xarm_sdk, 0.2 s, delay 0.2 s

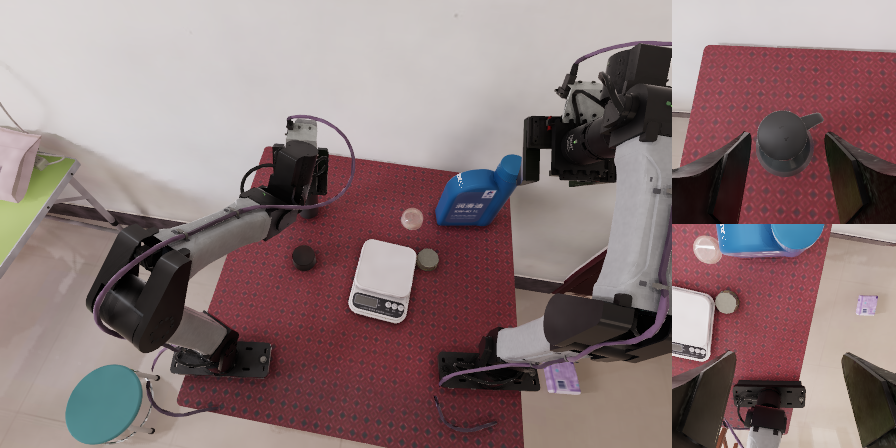R 274 -317 326, 48 1 -87, 1 -100 0, 87. L 385 125 173, 90 -5 -43, -6 -100 -1, 60. Camera -141 32 864, 49 2 -87, 5 -100 0
right.set_servo_cartesian([273.9, -316.7, 326.2, -179.7, -29.0, 0.7])
right.set_gripper_position(850)
left.set_servo_cartesian([385.4, 125.0, 172.6, -178.4, -64.3, -4.8])
left.set_gripper_position(590)

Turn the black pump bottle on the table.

left.set_servo_cartesian([389.4, 125.5, 173.0, -177.9, -64.3, -6.6])
left.set_gripper_position(548)
